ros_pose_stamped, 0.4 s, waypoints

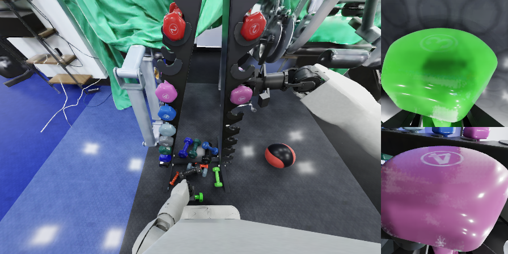R 570 -131 867, 27 92 -30, -2 31 95, 32. L 251 33 28, -23 -26 -94, 97 -4 -23, 43. Base. Camera 159 58 1161, 57 -1 -82, 0 -100 0
right_pose: {position: {x: 0.5701, y: -0.1314, z: 0.8669}, orientation: {x: 0.071, y: 0.802, z: 0.582, w: 0.115}}
right_gripper: {position: 0.0318}
left_pose: {position: {x: 0.2505, y: 0.0332, z: 0.0280}, orientation: {x: 0.699, y: 0.693, z: -0.178, w: 0.012}}
left_gripper: {position: 0.0433}
base: {forward: 0.0000, left: 0.0000, turn_left: 0.000}

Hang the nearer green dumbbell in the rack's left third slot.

right_pose: {position: {x: 0.5701, y: -0.1313, z: 0.8615}, orientation: {x: 0.073, y: 0.809, z: 0.573, w: 0.111}}
right_gripper: {position: 0.0000}
left_pose: {position: {x: 0.2509, y: 0.0322, z: 0.0263}, orientation: {x: 0.699, y: 0.693, z: -0.177, w: 0.012}}
left_gripper: {position: 0.0000}
